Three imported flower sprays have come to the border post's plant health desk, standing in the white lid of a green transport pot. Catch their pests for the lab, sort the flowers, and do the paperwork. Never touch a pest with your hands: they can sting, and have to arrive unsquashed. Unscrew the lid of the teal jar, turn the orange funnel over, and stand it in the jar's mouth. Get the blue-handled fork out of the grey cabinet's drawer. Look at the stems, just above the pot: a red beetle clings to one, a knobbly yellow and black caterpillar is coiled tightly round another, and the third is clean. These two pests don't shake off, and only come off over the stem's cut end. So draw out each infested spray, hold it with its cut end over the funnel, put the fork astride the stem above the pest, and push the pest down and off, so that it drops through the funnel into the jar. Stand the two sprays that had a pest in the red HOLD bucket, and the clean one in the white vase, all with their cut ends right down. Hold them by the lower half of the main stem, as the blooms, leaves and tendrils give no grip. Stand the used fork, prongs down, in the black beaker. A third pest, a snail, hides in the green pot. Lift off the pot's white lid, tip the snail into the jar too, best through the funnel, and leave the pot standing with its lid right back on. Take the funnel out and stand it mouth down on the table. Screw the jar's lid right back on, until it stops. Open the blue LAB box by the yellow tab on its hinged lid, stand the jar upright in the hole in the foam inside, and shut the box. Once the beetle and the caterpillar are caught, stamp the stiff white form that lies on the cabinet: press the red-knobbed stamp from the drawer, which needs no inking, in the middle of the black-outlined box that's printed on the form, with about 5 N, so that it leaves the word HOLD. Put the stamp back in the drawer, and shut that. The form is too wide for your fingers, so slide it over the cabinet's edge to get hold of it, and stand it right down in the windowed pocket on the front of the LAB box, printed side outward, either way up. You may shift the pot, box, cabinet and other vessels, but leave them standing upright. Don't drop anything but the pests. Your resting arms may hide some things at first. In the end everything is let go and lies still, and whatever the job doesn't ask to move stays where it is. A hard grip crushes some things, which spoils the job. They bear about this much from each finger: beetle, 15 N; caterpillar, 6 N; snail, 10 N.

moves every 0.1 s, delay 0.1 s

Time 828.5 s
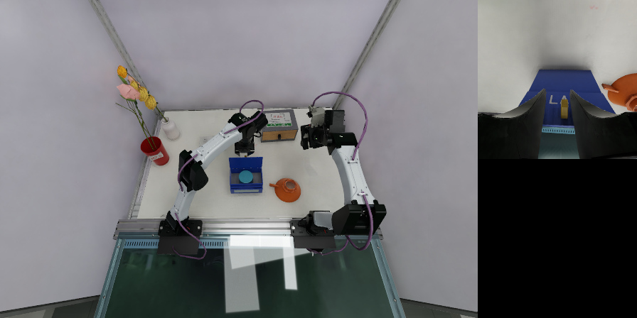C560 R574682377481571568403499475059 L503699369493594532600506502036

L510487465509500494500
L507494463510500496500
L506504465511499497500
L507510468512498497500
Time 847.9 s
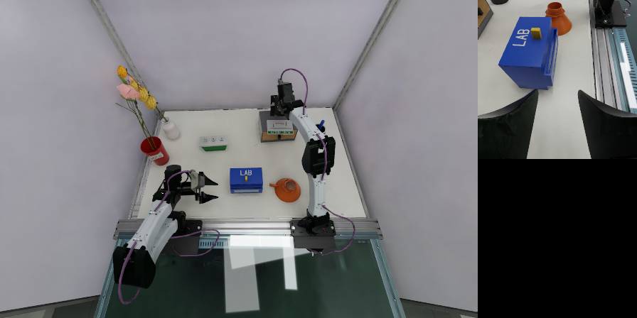C560 R551698437499565576400497501059 L474706326597521512512502401059

R493495477515529523500
R489492472522533529495
R486480479529535533495
R486475485534536537492
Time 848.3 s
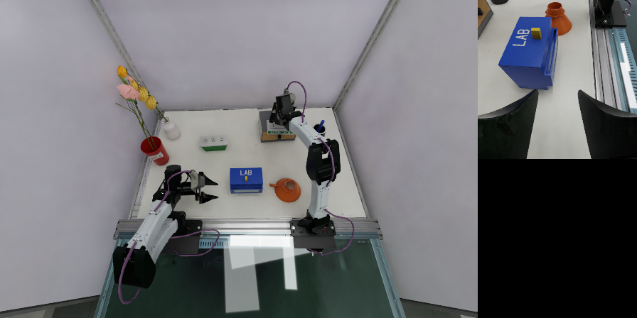C560 R550704427507563578405481524057 L474706326597521512512502401059

R489478484536536538495
R492484479536536539492
R493487474536535540495
R493491467536534541491
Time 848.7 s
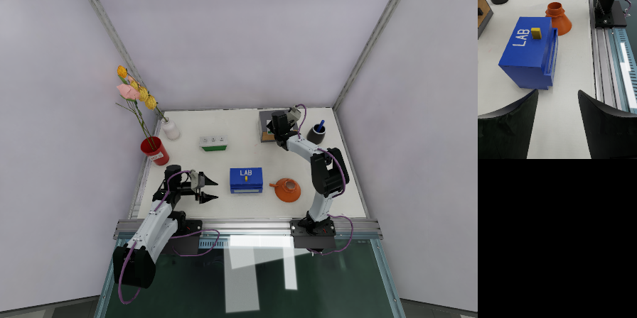C560 R546704418517544588426446541048 L474706326597521512512502401059

R495494461537533542493
R497504456534532540495
R499513455530531538500
R502515463526528533500
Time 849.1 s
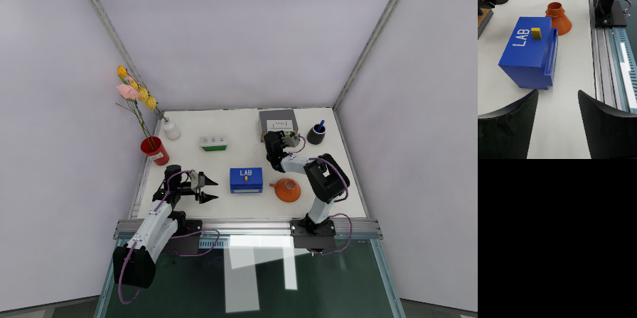C560 R541708404529527592461416537040 L474706326597521512512502401059

R505522468522525529500
R512521495515518521500
R516515519510511515500
R515506523507507509500
